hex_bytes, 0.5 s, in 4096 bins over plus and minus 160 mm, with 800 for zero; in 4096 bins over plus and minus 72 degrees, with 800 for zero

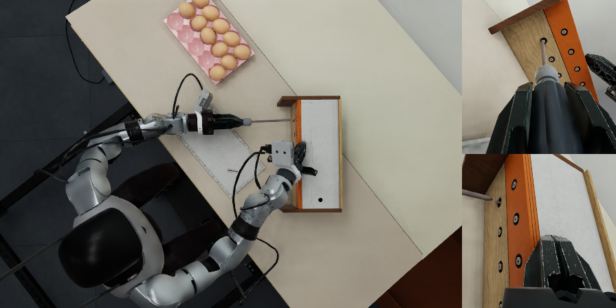R 183 1091 64, 46 50 73, 82 -56 -13, 0. L 15 1150 132, 100 6 5, 7 -91 -41, 26. Camera 1221, 0 100 4, 100 0 0

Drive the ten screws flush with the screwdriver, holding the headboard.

8068027FD7FA8057FDFFF7FC80D8137FF8017FEFFF
